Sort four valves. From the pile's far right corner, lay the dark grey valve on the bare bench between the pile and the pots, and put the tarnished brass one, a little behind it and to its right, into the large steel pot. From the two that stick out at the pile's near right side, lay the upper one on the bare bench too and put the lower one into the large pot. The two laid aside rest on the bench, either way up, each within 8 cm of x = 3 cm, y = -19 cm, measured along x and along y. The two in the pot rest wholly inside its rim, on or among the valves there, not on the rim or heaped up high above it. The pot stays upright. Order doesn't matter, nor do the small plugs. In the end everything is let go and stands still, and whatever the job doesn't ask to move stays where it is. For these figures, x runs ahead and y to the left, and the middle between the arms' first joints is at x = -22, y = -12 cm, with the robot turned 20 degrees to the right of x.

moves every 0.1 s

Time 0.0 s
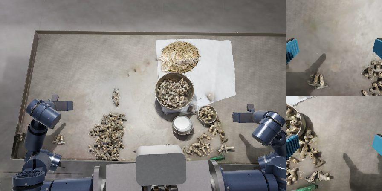C570 R617791333500596530600500501092e649769282 L399790345500596530600498506092e381770284

R493500501500500501460
R485501502500500501460
R468502503499501502460e493495518
R455502504498502504460e487494526
R444501505498501505471
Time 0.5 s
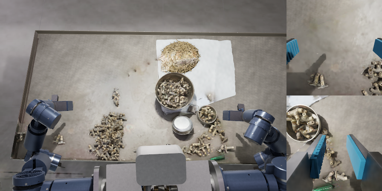C570 R602791333497596527600505496022e643768289 L399790345500596530600499506092e381770284

R435501506498502505489
R432502506498502506500e461497530
R432502506498502506500e466493527
R434502506498502505500
R432501506498502506500
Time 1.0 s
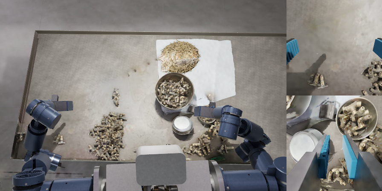C570 R568793335489597523598514489016e621767301 L399790345500596530600499506092e381770284

R432502506498502506500
R432503506498502506500e463490515
R433504506498503506500e465489513
R434506506498503506500
R433508505498503506500
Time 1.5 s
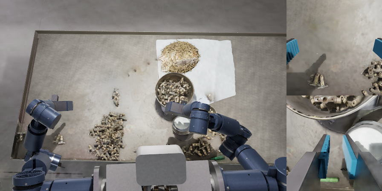C570 R534796337480596519595524480016e600763305 L399790345500596530600499506092e381770284

R433509505498502506500
R433511505498502506500
R434513505498503506500
R435514505499503506500
R435515505499503506500
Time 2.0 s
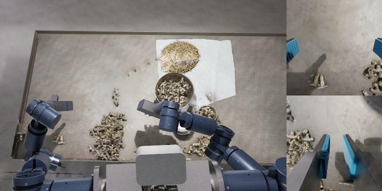C570 R499803339471594516590533472016e581758304 L399790345500596530600499506092e381770284

R435516505498503506500
R436516505498503506500e462473499
R446517504499502505500e468474500
R458519505500501503500
R474517504
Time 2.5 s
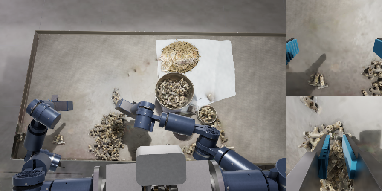C570 R473813341464592515585539465016e564748301 L399790345500596530600499506092e381770284

R485513502
R494506502
R498501501
hold
hold
R497503500
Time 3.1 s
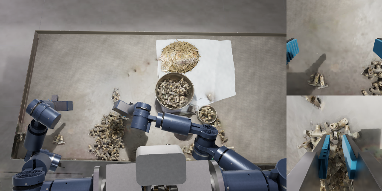C570 R470816341464592515585539466016e561744301 L399790345500596530600499506092e381770284

R495507499
R495511500
R494513500
R496509501
R497506502
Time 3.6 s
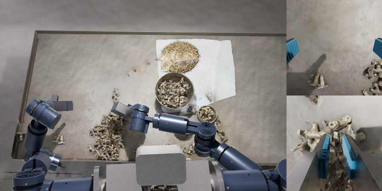C570 R468821340464592515585539466016e559740302 L399790345500596530600499506092e381770284

R497505501
R498505502
R498503501500499500484
R499500501500499500484
hold
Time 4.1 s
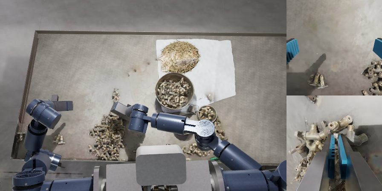C570 R467823340464592514585539466005e558736303 L399790345500596530600499506092e381770284

hold
hold
R501495500
R502491500
R506484501e515502512
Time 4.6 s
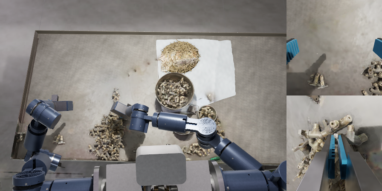C570 R467820340463592514586539466005e560735305 L399790345500596530600498506092e381770284

R509478501e519503514
R508481502
R506486501
R503493501
hold
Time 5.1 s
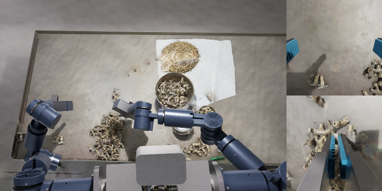C570 R470813341463592514586539466005e566735311 L399790345500596530600498506092e381770284

hold
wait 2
R505501496501497500496
R510501493501495500496
R523502487500490500496
R532502479500485500496e541525510
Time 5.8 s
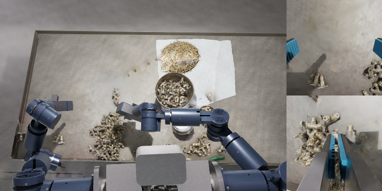C570 R475812337462592512588540475005e572737314 L399790345500596530600498506092e381770284

R542504474500482500497e549531505
R546504470499480500497
R538511477499483499497
R528517484500488499497e526521493
R515517491500495500497e513521488
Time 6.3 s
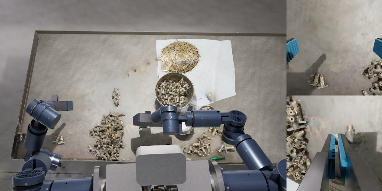C570 R495817325461592499592539504005e594749316 L399790345500596530600498506092e381770284

R505516496
R501512499
R500508500
R500504500
hold
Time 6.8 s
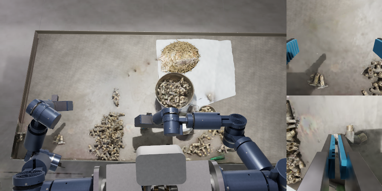C570 R496821325460592499592540504005e595753314 L399790345500596530600498506092e381770284

hold
hold
R500500500500499500514
R500500500500499500514
R500500500500500500505
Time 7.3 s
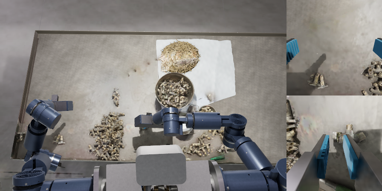C570 R496821325460592499592540505018e595753314 L399790345500596530600498506092e381770284

hold
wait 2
R502493499
R505487499
R505482503502497500500
R503479506504494499500
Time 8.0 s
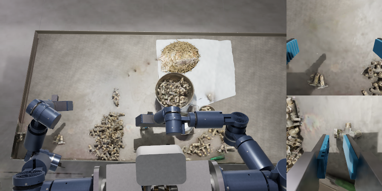C570 R497816326461592500592539508018e595751316 L399790345500596530600498506092e381770284

R491486511511484499508e488494502
R481494516516475498508e479495499
R476497516517473498500
R475497517517473498500
R475498518517473498500
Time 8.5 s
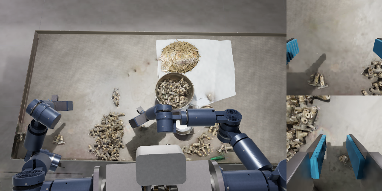C570 R489813333461592508579529553025e588746317 L399790345500596530600498506092e381770284

R474498518517473498500e477496494
R474498518518474498500e478500491
R475499516517474498500
R477504515515477498500
R478509514512481499500
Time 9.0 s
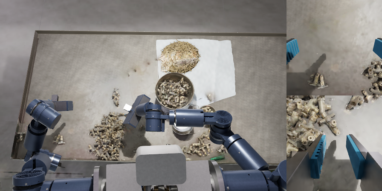C570 R475814342457589517544504590025e577742314 L399790345500596530600498506092e381770284

R483511509506490500500
R489512505
R494507502
R498502499
hold
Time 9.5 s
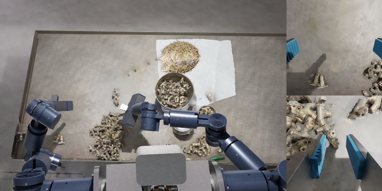C570 R470818345456588518536499593025e571741311 L399790345500596530600498506092e381770284

hold
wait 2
R498504501
R495508501
R493511501
R493514501
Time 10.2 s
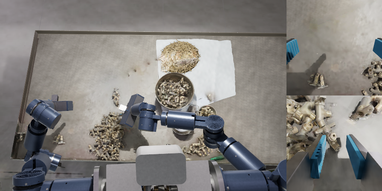C570 R468822345456588517536499593025e568741309 L399790345500596530600498506092e381770284

R494510500
R496506502
R496505502
R497505502
R498502501501499500475
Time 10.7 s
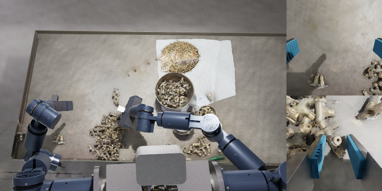C570 R466826345456588518536499593019e563735309 L399790345500596530600498506092e381770284

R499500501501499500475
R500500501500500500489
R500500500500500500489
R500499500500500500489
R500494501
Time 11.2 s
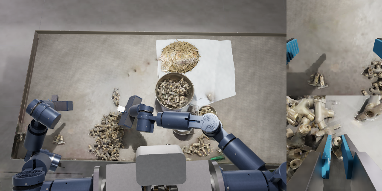C570 R466825345455588518535499594012e563734310 L399790345500596530600498506092e381770284

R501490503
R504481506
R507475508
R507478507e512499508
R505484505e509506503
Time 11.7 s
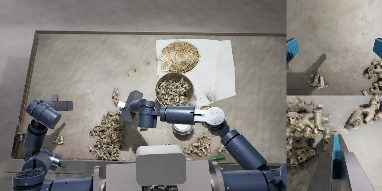C570 R468815348455587518535499594000e567730314 L399790345500596530600498506092e381770284

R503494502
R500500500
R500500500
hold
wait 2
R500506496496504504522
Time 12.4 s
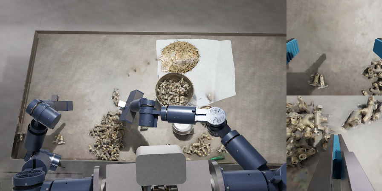C570 R468814348454587517536500593006e569732314 L399790345500596530600498506092e381770284

R500511493492509508522
R501514492490510509511
R501514492490510509500
R501508495494506505500e510517496
R501503499e504510497
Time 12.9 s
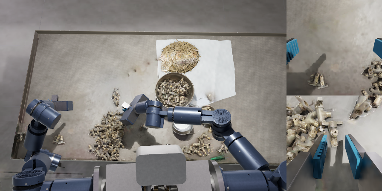C570 R469820345446583512548518586022e575739315 L399790345500596530600498506092e381770284

hold
hold
hold
R497503500500499500500
R494507500500498501500
R491510499
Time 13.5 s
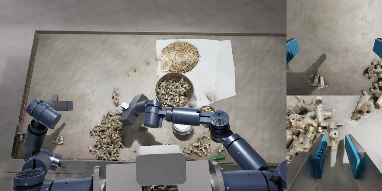C570 R468821345446583512546518587022e574740313 L399790345500596530600498506092e381770284

R491512500500498500500
R492509499
R494506499
R496505501
R497504502
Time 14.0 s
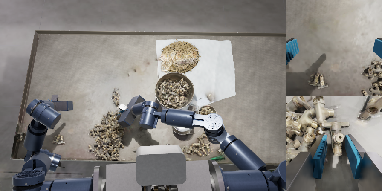C570 R464826345446583511545518587022e567739310 L399790345500596530600498506092e381770284

R498502502500500500478
R499501501499499500478
R500500500499499500489
R500500500499499500489
R500500500499499500489
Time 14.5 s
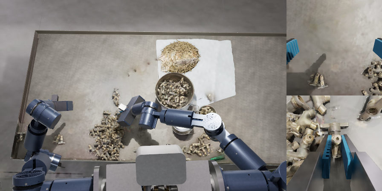C570 R464827345446583512546518587012e567737311 L399790345500596530600498506092e381770284

R500495501
R501490501
R504482504
R507476507e516495512
R506478506e515500509
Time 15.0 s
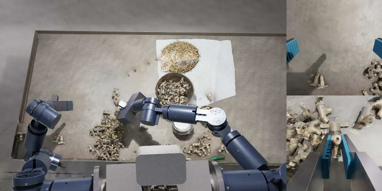C570 R465818346445583511544518588012e570733315 L399790345500596530600498506092e381770284

R505484505
R503492502
R501498501
hold
hold
R505495502500501500490
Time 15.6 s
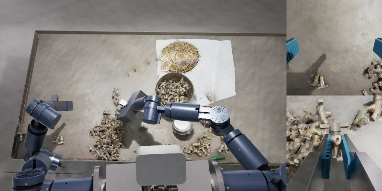C570 R466815347445583510545519588012e573733317 L399790345500596530600498506092e381770284

R509490503501502499490
R520479509502505498490
R529470511502506498490e533500514
R541464518503508497490e540504513
R547462518503510497490
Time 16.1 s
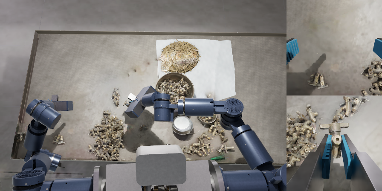C570 R480801352450585519555514582012e587731323 L399790345500596530600498506092e381770284

R551464520504510497490
R553468522504511496490e537504505
R557477522503512496490e534511501
R559485521503513496490
R561496522503512496490
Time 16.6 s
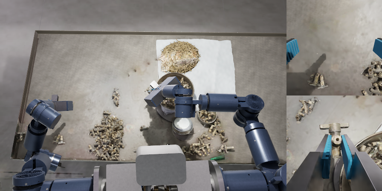C570 R509788365461586534572505569012e606733327 L399790345500596530600498506092e381770284

R560503523503510497490e533523490
R546515518502508498490e522534484
R532528509501506498490
R516534504500503499490
R506537502e499529483
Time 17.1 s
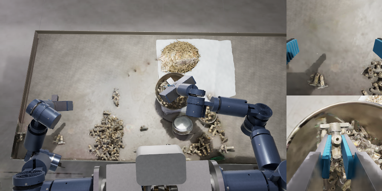C570 R527799373468586541579500561012e617744322 L399790345500596530600498506092e381770284

R501529499e495526484
R499519498
R499511499
R500510499
R500505499
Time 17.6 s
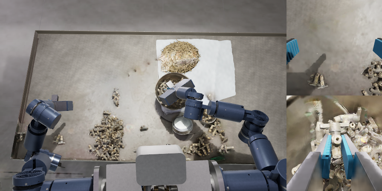C570 R527807373468586541580501560012e616751317 L399790345500596530600498506092e381770284

R500501500e497505497
Re497505497
hold
hold
hold
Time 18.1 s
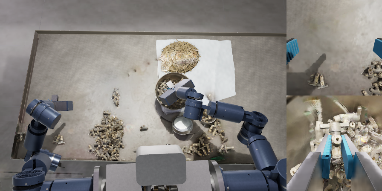C570 R527808373468586541580501560012e616752316 L399790345500596530600498506092e382770284

R500501500500500500514 L505502500499501501460
R500501500500500500509 L511504500498501503460
R500495499 L525509500497503506460
R501491498 L535514501496505508460e511494518
R500481496 L546518501494507510472e520491524
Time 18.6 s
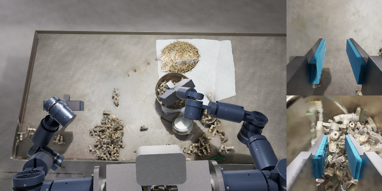C570 R527805372469586541580500561022e615752317 L411795346492597523600508500022e388769290

R498471493e494499502 L552520501493508512490
R497467492e491499502 L557520502493508513500
R495468492 L557520502493507513500
R497478494 L555519501493507512500e552485521
R498486497 L553518501493507512500e554483517
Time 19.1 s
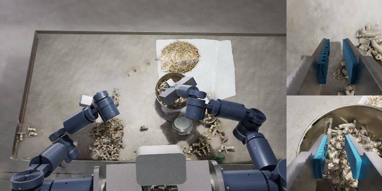C570 R526791369468586541580500561022e613749319 L436806347474596512595527487016e408764302

R499494499e492506497 L539520502494506509500
Re492509494 L526522502496505507500
L511519502498502504500
L503514502e508508491
L498508501e504508491
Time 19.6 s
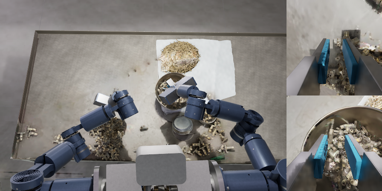C570 R526790368468586541579501561022e611751317 L448816349465593508591536478016e422762304

L500503499
hold
hold
L497506500
L494511500
L494512500
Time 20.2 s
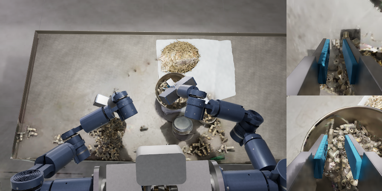C570 R526790368468586541580501561022e611751317 L447819349465593508591535478016e421763302

L495511500e501510489
L496508501e503510488
L497508500
L498504500500500499484
L499501500500500500484
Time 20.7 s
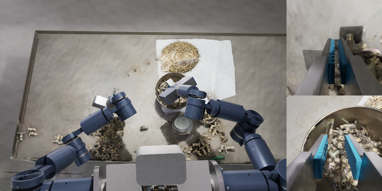C570 R526790368468586541580501561022e611751317 L445822349465594508591535478005e422766299

hold
hold
hold
L502496500500501500496
L504492501
L512494499500505500496
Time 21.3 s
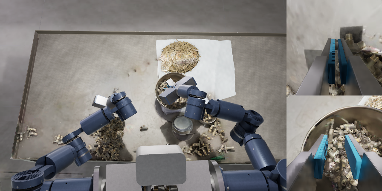C570 R526790368468586541579501561022e611751317 L446821349465593508590536477004e423766299

L519497497500509500496e515504491
L518500496500509500496e515506489
L516503495500507499496
L508505497500504500496
L502506498
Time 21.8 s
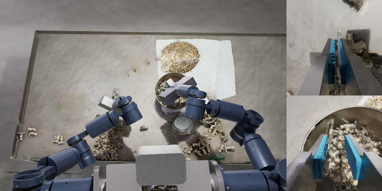C570 R526790368468586541579501561022e611751317 L453821348467594512587535466004e427767297

L500503499e504504493
Le504503494
hold
hold
hold
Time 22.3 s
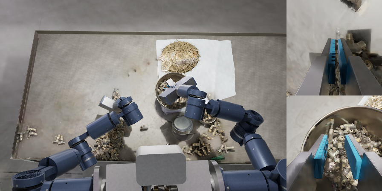C570 R526790368468586541579501561022e610751317 L453822348467593513587536466004e429768295

R496500495500498499491 L500500500500500500514
R492500491500496499491 L501501500500500500512
R483501481499492498500 L503494499
R476503472498488497500 L504487498
R468507463498484497500e477507494 L500477497501499498500
